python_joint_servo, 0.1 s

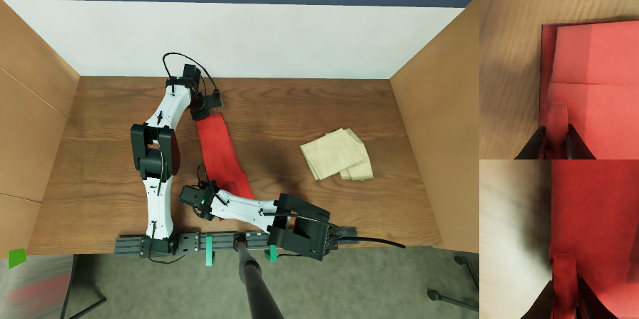R joints 71 116 73 -46 1 53, 129 88 20, -1 3 -100, 30 -95 -3, 12. L joints -10 139 120 -57 10 65, 518 143 59, 20 -18 -96, -95 -28 -15, 12. Camera 65 30 785, 32 -4 -95, -3 -100 4
right.servo_j([1.247, 2.018, 1.278, -0.796, 0.021, 0.918])
right.gripper.move(0.012)
left.servo_j([-0.183, 2.433, 2.101, -0.992, 0.169, 1.131])
left.gripper.move(0.012)

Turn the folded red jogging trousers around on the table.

right.servo_j([1.250, 2.026, 1.280, -0.800, 0.018, 0.921])
right.gripper.move(0.000)
left.servo_j([-0.175, 2.486, 2.152, -0.977, 0.183, 1.146])
left.gripper.move(0.000)
